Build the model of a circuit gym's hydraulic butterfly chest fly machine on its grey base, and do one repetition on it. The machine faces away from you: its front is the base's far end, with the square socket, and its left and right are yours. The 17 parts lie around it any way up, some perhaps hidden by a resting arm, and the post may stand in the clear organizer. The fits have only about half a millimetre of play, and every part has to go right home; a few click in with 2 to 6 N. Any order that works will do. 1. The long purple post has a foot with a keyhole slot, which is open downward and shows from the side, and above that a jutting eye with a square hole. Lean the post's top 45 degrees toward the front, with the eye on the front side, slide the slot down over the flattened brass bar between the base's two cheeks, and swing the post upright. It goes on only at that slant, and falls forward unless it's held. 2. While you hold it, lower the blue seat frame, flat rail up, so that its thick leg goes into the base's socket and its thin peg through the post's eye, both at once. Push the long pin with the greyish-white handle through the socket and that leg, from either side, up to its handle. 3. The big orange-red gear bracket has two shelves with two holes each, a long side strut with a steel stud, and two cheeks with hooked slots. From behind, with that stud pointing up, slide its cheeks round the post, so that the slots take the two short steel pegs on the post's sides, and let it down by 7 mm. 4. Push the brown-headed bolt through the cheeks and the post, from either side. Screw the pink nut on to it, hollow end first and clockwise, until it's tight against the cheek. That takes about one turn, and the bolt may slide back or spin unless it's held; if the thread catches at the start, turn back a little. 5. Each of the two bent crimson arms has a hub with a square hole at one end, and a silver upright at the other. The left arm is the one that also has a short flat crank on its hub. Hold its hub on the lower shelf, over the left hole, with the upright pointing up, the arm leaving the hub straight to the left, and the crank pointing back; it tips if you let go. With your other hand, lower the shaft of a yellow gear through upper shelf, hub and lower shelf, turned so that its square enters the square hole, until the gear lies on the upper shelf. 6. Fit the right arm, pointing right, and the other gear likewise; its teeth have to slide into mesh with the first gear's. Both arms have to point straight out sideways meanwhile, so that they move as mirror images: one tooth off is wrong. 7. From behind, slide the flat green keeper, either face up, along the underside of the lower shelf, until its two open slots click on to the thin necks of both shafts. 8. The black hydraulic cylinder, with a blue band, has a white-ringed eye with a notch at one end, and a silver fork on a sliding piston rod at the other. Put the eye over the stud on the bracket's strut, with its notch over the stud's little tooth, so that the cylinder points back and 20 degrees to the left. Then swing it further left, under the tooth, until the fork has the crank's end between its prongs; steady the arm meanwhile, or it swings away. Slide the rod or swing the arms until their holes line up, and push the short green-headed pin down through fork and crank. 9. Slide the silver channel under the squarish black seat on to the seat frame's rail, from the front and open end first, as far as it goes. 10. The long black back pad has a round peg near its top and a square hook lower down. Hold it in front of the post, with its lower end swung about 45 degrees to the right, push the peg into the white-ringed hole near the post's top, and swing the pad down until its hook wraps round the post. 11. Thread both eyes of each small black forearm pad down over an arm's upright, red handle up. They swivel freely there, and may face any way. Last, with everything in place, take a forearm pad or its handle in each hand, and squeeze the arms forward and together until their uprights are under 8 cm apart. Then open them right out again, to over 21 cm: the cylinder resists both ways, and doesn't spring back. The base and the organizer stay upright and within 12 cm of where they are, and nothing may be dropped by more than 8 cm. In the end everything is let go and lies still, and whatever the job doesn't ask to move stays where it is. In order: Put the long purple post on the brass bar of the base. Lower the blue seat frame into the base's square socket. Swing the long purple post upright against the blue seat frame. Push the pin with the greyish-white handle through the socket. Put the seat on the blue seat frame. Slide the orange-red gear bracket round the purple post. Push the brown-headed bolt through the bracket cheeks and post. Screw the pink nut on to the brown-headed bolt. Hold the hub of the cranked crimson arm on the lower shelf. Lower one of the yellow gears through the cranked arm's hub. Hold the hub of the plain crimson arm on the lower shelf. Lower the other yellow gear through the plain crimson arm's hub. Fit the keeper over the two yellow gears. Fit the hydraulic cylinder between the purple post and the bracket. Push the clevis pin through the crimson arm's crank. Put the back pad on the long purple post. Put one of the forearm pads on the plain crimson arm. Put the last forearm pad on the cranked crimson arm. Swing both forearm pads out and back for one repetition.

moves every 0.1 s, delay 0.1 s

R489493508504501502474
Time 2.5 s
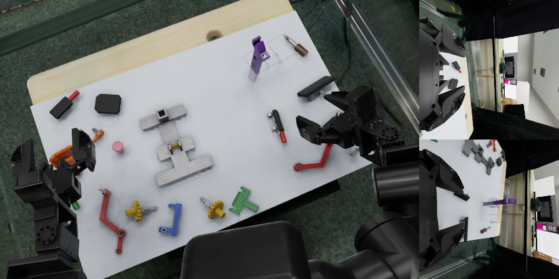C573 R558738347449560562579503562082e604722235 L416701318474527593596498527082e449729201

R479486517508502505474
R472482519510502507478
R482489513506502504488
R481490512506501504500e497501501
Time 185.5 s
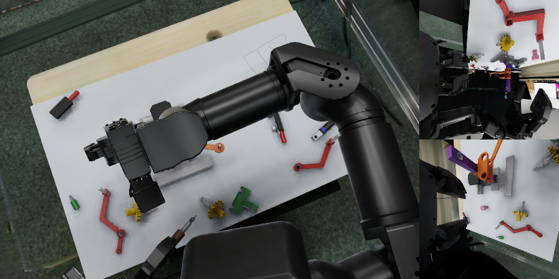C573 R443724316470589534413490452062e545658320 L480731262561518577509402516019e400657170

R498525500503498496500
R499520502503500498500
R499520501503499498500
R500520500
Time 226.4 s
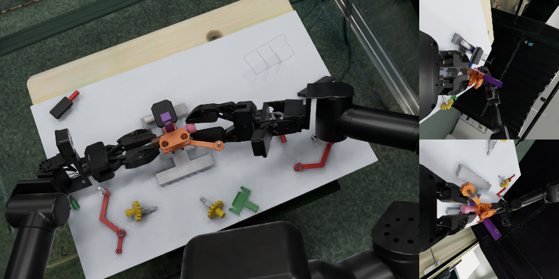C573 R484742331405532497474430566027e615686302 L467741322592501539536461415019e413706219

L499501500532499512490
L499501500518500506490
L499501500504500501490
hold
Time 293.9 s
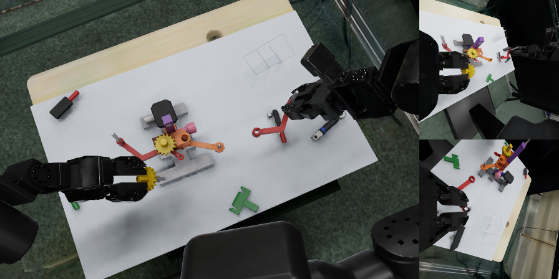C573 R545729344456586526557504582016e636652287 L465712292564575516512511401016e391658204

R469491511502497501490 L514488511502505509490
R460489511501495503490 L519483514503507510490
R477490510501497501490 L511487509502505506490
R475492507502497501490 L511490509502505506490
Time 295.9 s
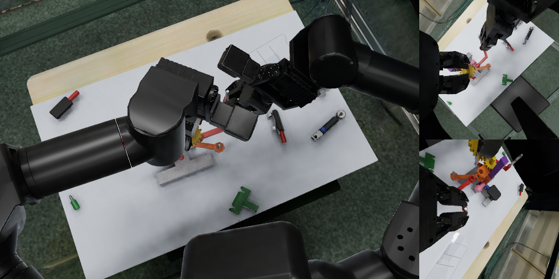C573 R506732345453586519539500592016e607672313 L488709317502600500463501407016e424638264

R496495502 L495502503
R496495502 L494502503
R496495502 L495502503
R497495502 L496502503
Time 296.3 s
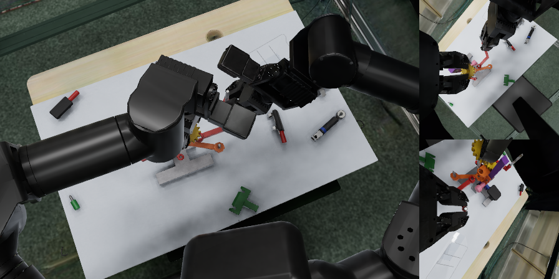C573 R506732345453586519539500592016e607672313 L487710318501600500461500408016e424638264

R497495502 L496503502
R497497501 L497502501
R498497501e502493501 L498501500
R498497501e502492501 L499500500
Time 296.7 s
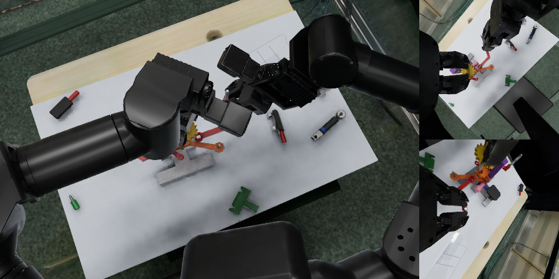C573 R506732345453586520539500592016e607671313 L485711319501600500462500408016e424638264

R499497502
R498497501
R498497501
R498497501
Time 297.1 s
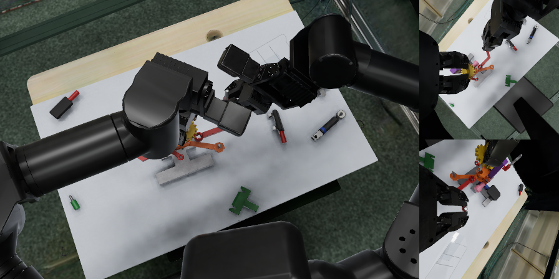C573 R506731345453586520539500592016e608670313 L485711320501600500461500408016e424638264

R498497501
R498497501
R498497501
R499498501
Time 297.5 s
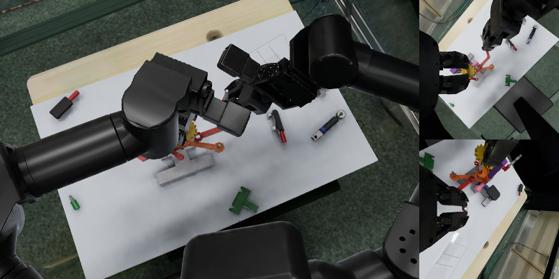C573 R506731345453586520539500592016e608670313 L485711319501600500461500408016e423638264

R499498501
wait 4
R496499499502502500490 L497500501500501499490
R493498497504504500490 L495499503499503498490
R489500493 L496501503
R488502493 L499503502
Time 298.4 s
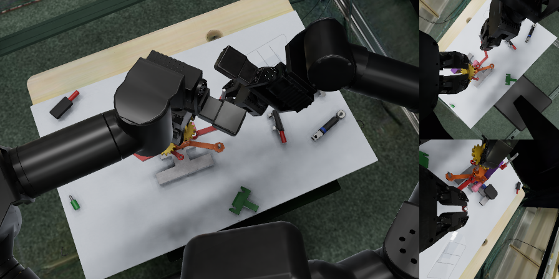C573 R504730345453585525542497591016e607670314 L484711320503600499459500409016e422639263

R488502494 L501505500
R489501496 L500506500
R493501497 L500505500
R498501499 L500505500
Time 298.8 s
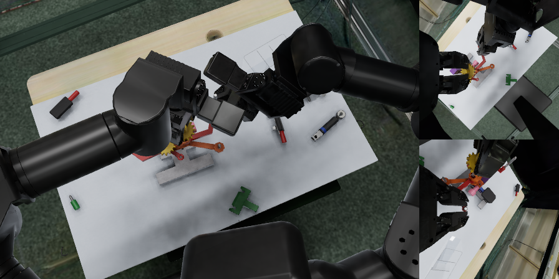C573 R499730342453585525542497591016e603671315 L484713320503600499459500409016e422640263

R500502501 L500506500
L500507500
L500507500
L500506500
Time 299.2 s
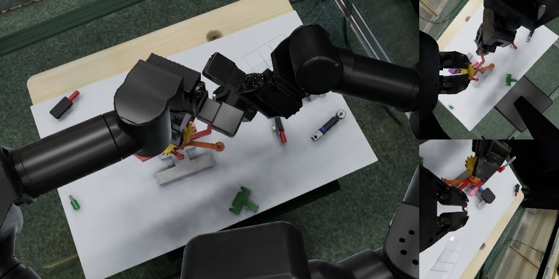C573 R499730343453585525542497591016e603672316 L484715320503600499459500409016e422641263

L500506499
L500506499
L500506500
L500504500
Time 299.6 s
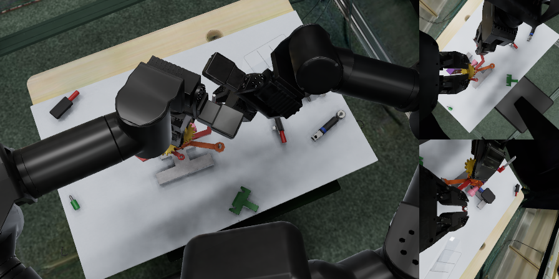C573 R498730342453585525542497591016e603672316 L484717320503600499459500409016e422642263

hold
hold
hold
hold
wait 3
